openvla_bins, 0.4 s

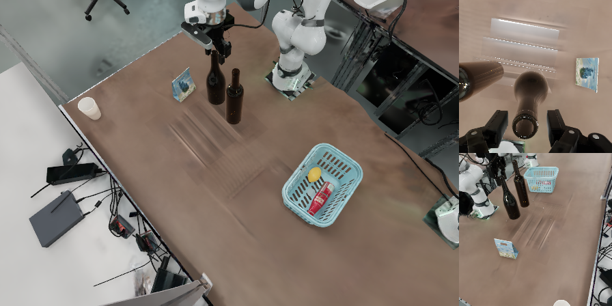R -56 -368 1078, 0 39 92, -76 -60 25, 48. Camera 1268, 0 -39 -92

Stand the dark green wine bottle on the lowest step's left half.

128 128 128 129 128 128 32
